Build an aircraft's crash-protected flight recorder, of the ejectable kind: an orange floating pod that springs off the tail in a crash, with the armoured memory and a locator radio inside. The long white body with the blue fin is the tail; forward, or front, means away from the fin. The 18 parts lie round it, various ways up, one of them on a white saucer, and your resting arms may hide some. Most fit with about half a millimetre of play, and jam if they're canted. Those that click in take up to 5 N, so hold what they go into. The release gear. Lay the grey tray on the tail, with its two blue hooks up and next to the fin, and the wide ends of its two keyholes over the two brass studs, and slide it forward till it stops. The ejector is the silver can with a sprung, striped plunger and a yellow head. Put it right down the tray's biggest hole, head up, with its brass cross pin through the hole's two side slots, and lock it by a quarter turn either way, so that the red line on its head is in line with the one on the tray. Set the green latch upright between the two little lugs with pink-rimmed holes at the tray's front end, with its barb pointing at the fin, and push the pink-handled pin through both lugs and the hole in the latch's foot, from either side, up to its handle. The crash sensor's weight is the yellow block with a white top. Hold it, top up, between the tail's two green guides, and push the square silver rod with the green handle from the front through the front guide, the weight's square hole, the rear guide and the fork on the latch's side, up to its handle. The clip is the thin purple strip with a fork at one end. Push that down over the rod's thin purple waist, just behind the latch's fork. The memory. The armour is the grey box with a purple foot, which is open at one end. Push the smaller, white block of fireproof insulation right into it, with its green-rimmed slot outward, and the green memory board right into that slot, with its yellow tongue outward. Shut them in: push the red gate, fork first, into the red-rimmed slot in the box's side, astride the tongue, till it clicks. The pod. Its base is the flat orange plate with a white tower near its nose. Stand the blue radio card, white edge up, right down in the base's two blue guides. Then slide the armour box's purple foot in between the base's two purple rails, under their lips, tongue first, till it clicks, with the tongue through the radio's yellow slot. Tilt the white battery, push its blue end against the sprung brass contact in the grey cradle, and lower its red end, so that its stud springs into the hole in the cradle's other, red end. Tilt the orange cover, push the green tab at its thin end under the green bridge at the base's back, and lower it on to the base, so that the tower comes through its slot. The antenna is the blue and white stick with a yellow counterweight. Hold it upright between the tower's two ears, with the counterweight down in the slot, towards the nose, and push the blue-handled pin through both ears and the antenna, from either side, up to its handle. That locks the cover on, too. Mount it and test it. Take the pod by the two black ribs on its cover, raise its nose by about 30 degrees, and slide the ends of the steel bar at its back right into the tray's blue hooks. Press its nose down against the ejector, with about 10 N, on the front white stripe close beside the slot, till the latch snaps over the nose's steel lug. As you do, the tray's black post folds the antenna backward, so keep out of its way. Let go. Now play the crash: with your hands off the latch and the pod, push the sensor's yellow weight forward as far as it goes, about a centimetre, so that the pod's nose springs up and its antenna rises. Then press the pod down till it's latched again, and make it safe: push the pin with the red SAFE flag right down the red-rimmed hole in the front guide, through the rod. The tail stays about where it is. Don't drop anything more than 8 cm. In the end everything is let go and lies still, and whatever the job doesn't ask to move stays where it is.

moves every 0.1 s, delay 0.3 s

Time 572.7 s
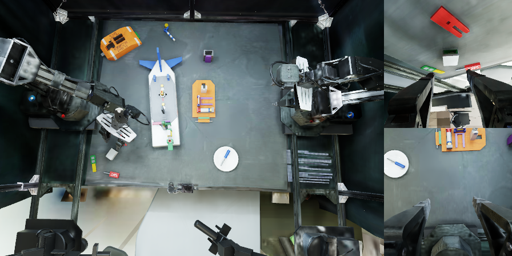C579 R563680308449586500502501600058 L421729273468582454581499442044

R498509501499501497500
R498509501500501497500
R498509501500501497500
R498509501500501497500
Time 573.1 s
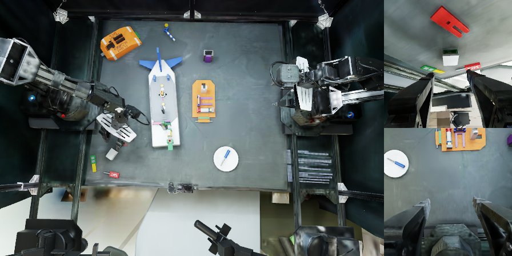C579 R563680308449586500502501600058 L421729273468582454581499442044

R498509500500500496500
R498509500500500496500
R498509500500501496500
R497509501500501497500
R498509500500500497500
R498509500500501497500
R498509501500501496500
R498509500499501496500
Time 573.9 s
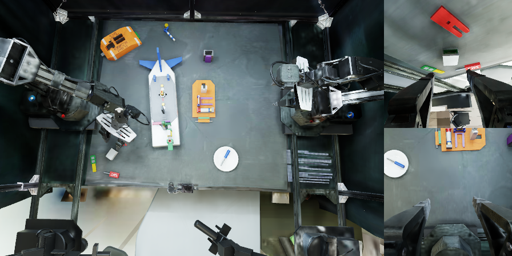C579 R563680309449586501502500600058 L421729273468582454581499442044

R498509500499501496500
R498509501500501497500
R498509501500501497500
R498509501500500497500
R497509501500501497500 L499504499
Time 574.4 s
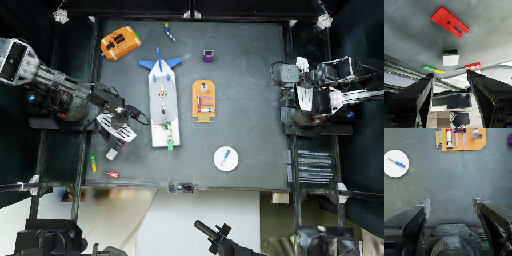C579 R563680308449586500502501600059 L421729273468582454581499442044

R498509501500501496500 L498507498
R498509501500501496500 L497514496
R498509501500501496500 L496518494
R498509501500501497500 L496518494
R498509501500501497500 L496515495
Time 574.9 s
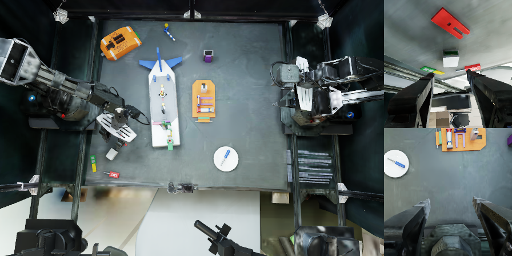C579 R563680308449586500502501600059 L421730273468583454582499443044

R498509501500501497500 L497513496
R498509501499501496500 L496511496499500500500
R498509501499501496500 L496510497
R497509501500501497500 L497510497
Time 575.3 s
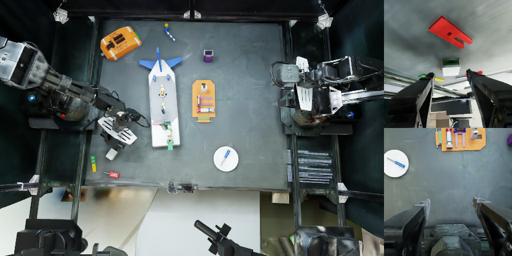C579 R563680308449586500502500600059 L420736271468583454582499443044

R498509501500501497500 L497508497
R498509501500501497500 L497507498
R498509500500501497500 L496506498
R498509500500501496500 L497505499
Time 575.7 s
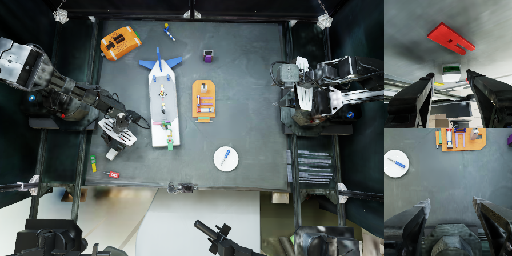C579 R563680308449586500502501600059 L420739270469582453582499443044

R498509500500500496500 L497503499
R498509500500501496500 L497502499
R498509501500501497500 L497502499
R498509500500501497500 L498502500
